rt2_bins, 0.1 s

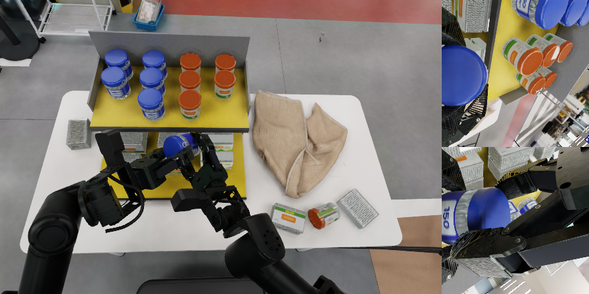R 492 47 205, 87 46 -18, 40 -46 79, 68. L 466 55 222, 71 -55 -44, -25 -78 57, 69. Camera 149 -2 866, 44 -6 -89, -2 -100 6

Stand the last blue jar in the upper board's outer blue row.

0 128 128 128 128 128 128 28 128 128 128 128 128 128 179
